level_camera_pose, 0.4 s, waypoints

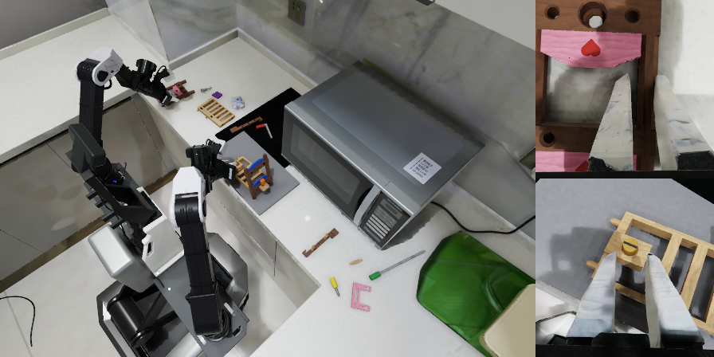R -131 922 631, 44 58 69, 89 -17 -42, 25. L -409 979 1019, 54 76 37, 58 0 -82, 18. Camera 989, 0 85 53, 100 0 0
R467730408544558569589483458025 L398745505554576537558500418018

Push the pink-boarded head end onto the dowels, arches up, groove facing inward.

R466730408543557570589484458026 L398745505554575538558500418000
